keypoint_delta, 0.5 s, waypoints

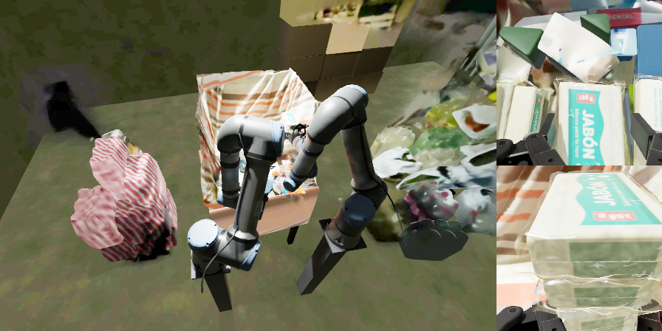R 241 854 1042, -17 33 93, 98 0 18, 58. L 3 1061 784, -24 79 56, 96 12 25, 72. Camera 1004, 0 74 67, 100 0 0

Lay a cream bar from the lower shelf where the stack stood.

R500500500522500504478500496 L487521503462495490538504510
